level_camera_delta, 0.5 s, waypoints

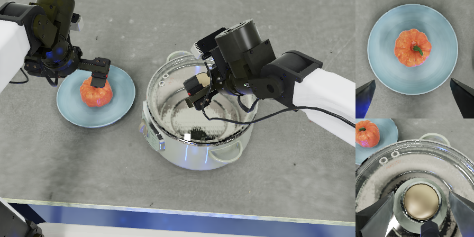R 57 566 445, -39 74 54, 80 -1 60, 64. L -210 604 482, 6 94 32, 98 1 -20, 87. Camera 753, 1 85 53, 100 -1 0

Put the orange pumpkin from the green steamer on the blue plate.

R524446467498499499519 L500500500500500500501
